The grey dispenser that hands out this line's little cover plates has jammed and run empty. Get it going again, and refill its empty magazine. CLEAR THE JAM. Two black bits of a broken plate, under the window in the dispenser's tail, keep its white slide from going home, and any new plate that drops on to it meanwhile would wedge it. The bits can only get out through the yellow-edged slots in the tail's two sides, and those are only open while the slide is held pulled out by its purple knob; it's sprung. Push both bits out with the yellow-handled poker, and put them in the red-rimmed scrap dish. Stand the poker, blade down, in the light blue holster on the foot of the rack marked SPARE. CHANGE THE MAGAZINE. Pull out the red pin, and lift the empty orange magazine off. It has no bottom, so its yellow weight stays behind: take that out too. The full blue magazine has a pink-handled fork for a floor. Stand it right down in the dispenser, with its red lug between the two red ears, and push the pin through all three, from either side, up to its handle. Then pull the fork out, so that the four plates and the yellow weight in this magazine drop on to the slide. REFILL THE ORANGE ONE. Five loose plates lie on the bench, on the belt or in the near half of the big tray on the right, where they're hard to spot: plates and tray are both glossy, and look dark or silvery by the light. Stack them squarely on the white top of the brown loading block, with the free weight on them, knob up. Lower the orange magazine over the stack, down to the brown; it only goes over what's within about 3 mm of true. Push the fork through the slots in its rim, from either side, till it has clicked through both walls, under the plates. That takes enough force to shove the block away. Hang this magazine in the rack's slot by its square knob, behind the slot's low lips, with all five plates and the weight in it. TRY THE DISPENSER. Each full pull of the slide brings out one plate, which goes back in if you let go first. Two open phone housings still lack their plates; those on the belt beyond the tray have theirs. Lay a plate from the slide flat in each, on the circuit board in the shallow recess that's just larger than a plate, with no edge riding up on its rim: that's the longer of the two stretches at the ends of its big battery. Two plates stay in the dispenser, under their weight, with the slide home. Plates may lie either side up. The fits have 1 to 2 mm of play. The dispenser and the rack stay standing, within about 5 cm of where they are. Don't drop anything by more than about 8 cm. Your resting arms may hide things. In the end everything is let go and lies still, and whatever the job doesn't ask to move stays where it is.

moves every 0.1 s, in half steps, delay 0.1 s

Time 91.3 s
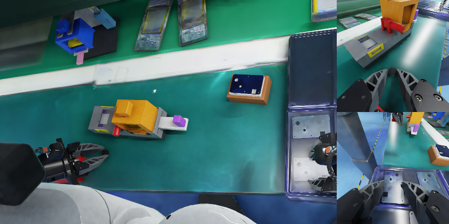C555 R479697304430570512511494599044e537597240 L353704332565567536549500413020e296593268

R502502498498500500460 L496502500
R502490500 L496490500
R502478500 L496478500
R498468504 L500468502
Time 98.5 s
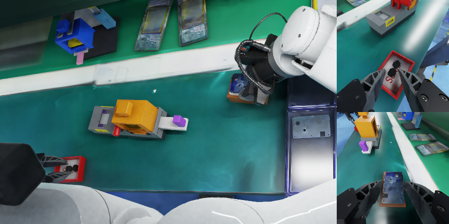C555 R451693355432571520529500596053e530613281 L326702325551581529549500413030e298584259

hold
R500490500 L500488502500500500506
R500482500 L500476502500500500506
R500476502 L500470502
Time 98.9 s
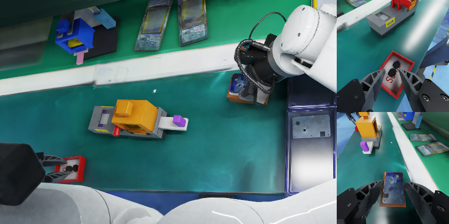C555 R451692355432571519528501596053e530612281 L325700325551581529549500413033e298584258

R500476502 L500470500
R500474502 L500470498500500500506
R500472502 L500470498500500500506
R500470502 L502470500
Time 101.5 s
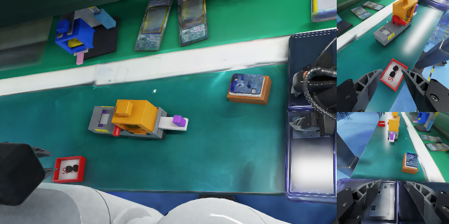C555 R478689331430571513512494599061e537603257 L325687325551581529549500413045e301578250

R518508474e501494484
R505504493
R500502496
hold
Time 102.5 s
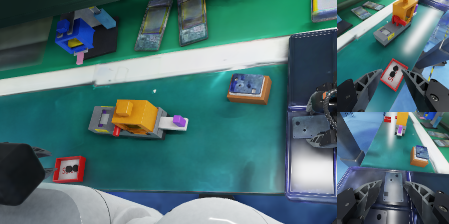C555 R482694325430571511509494599056e538602254 L325687325551581529549500413045e301578250

R500514500
R500510500
R500506500
R500504500498502500460
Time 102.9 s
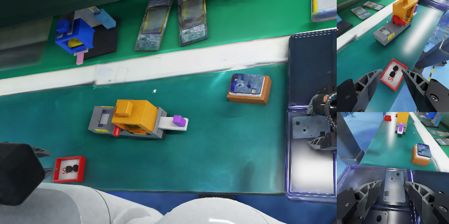C555 R482696325430571511509494599056e538603255 L325687325551581529549500413045e301578250

R500504500498502500460
R500504498500500500460
R500504498500500500460
R500504498500500498460
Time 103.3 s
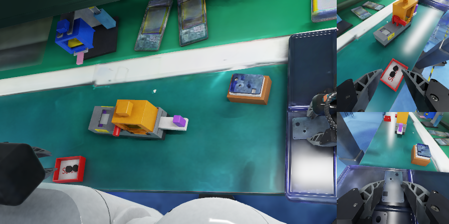C555 R482696325430571511509494599044e538603255 L325687325551581529549500413045e301578250

R500490498
R500478498
R500470500
R501464506
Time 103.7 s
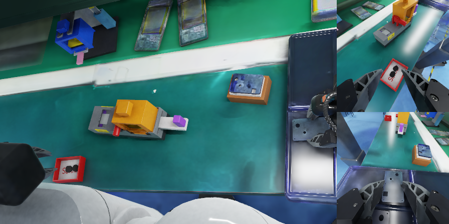C555 R482694324431571510509494599044e538602253 L325687325551581529549500413045e301578250

R501464506
R501464506
R499464506
R498464504
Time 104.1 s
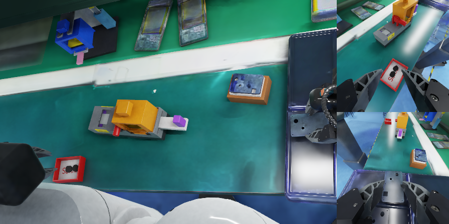C555 R482688324431571510509494599044e538600251 L325687325551581529549500413045e301578250

R498464504
R500464504
R499464506
R499468506
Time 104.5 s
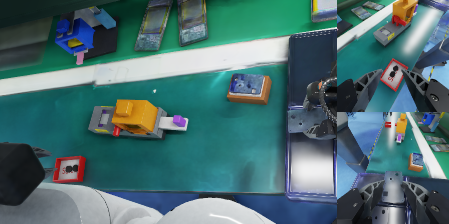C555 R482682324431571510509494599044e538598249 L325687325551581529549500413045e301578250

R498480504
R500490502
R498494502
R498494502
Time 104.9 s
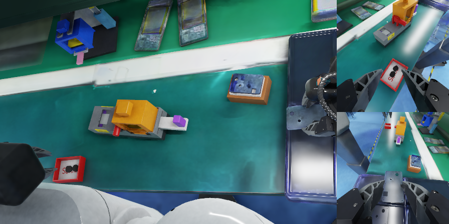C555 R482680324431571511509494599044e538598248 L325687325551581529549500413045e301578250

R498494502
R498494504
R500496502
hold
hold
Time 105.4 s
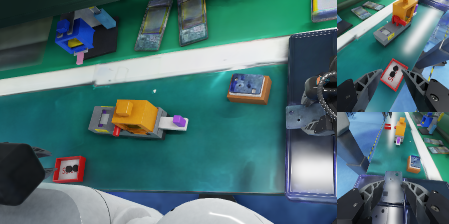C555 R482679325431571511509494599044e538598249 L325687325551581529549500413045e301578250

hold
R487504517498504502490e501508516
R455514558499510506490e501524552
R415530604499516506490e494544597
R384540621494518505490e483554626
R371542614492518501490e469554631
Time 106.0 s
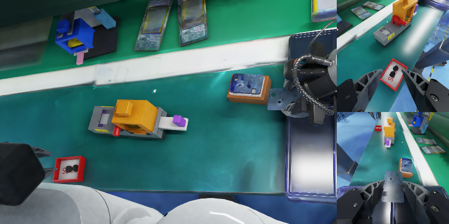C555 R471683340430569517520496598044e537603260 L325687325551581529549500413045e301578250

R385538590494514497490e462542614
R422526553496506496490e470526575
R468514521e485512531
R494506505
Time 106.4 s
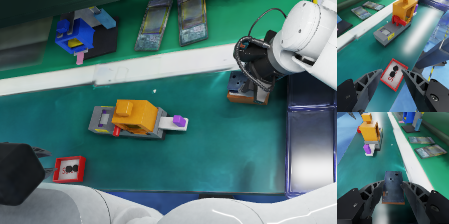C555 R451689355432571520528499596044e531611280 L325687325551581529549500413045e301578250

R502504500
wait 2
R500512500
R500522500500500502490
R498518498
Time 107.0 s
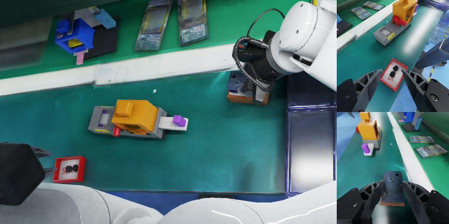C555 R451690356432571520528499596044e531611280 L325687325551581529549500413045e301578250

R500512498
R498504498
R500504498
R500504498500500500514
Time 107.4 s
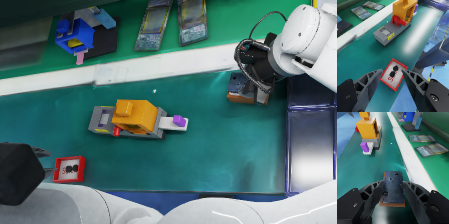C555 R451692355432570520528500596044e530612281 L325687325551581529549500413045e301578250

R500502498500500500509
R500502498500500500508
hold
hold
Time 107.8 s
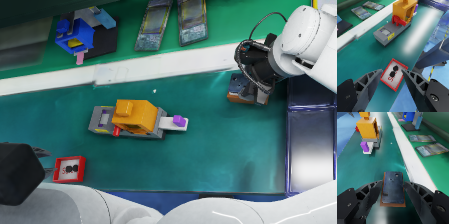C555 R451692355432570520528500596053e530612281 L325687325551581529549500413045e301578250

hold
R500488500
R500476500
R500468502
R500466504
R500466504
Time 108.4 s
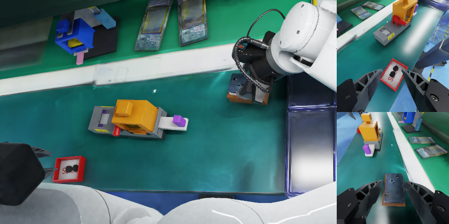C555 R451688355432571520528500596053e531611280 L325687325551581529549500413045e301578250

R500466504
R500474504
R500472504500500500508
R500470502500500500508
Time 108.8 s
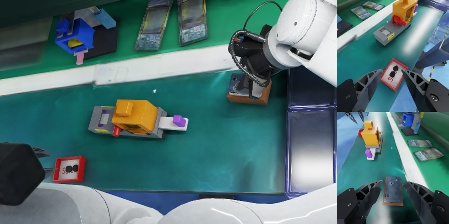C555 R451683355432571520528500596056e532609279 L325687325551581529549500413045e301578250

R500468504502500500505
R500482502
R500492502
hold
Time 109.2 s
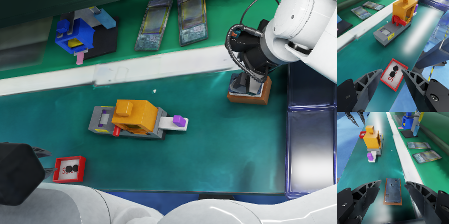C555 R451679355432571520528499596061e533607278 L325687325551581529549500413045e301578250

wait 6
R512502497e503498492
R545508484502500502500e511492469
R587516464504498504500e521484438
R627528435502498502500e525478414
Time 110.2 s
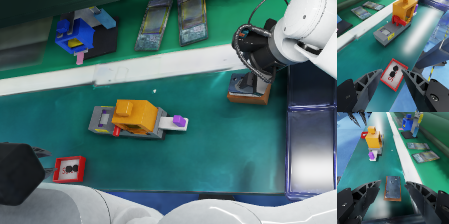C555 R459679352430569520526498597061e535605271 L325687325551581529549500413045e301578250

R649532409502496498500e523470396
R657532386502494496500e514464388
R649528370501494494500e506462391
R629522368499494494500e497462402
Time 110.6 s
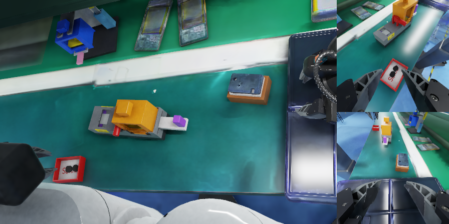C555 R484683334430569519521494598061e538600254 L325687325551581529549500413045e301578250

R598514385497494494500e494468426
R560510426495496494500e494480456
R525506468e496494482
R505500493
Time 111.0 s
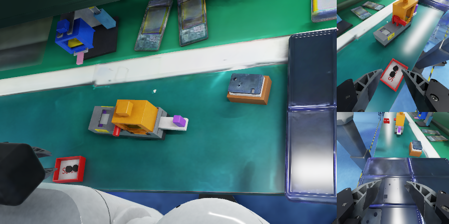C555 R501686315432571515516495599061e537595241 L325687325551581529549500413045e301578250

hold
hold
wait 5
R500512500
R500524500
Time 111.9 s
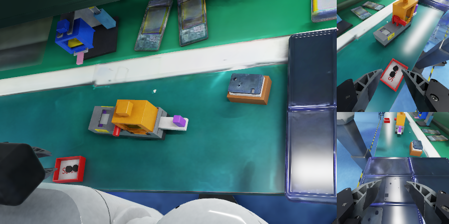C555 R502686314432572515516495599061e537595240 L325687325551581529549500413045e301578250

R498532500
R500532500
R500520500
R500520498
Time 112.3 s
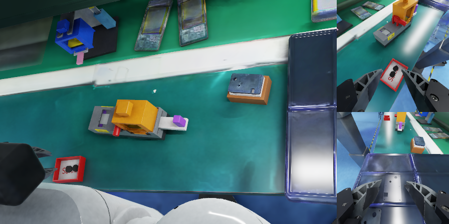C555 R502691315432572515516495599061e537596243 L325687325551581529549500413045e301578250

R500526500
R498526498
R498518500
R500514500
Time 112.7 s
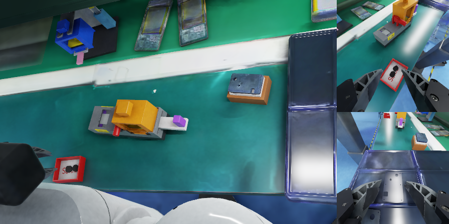C555 R502695315432572515516495599061e537597245 L325687325551581529549500413045e301578250

R500510500
R500504500
R500502500500498500460
R500502500500498500460
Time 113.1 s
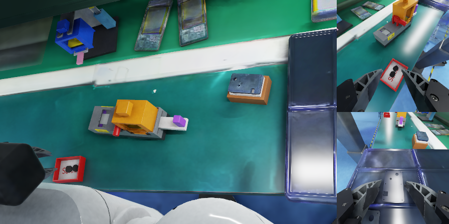C555 R502696315432571515516495599054e538598246 L325687325551581529549500413045e301578250

R500502500500500500460
R500502500500500500460
R500502500500500500460
R500502500500500500460
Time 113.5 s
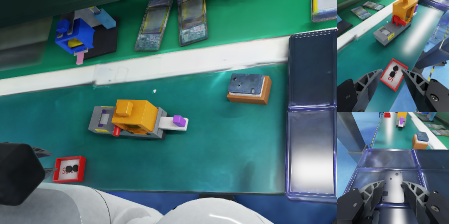C555 R502696315431571514516495599044e538598246 L325687325551581529549500413045e301578250

R500490500
R500476500
R498466502
R498466504
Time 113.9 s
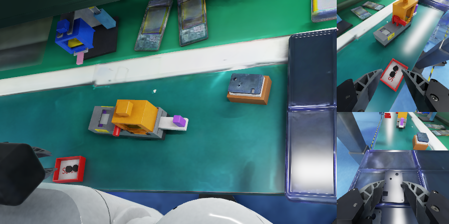C555 R502694314432572514515496599044e537597245 L325687325551581529549500413045e301578250

R500466504
R500466504
R501466506
R500466504
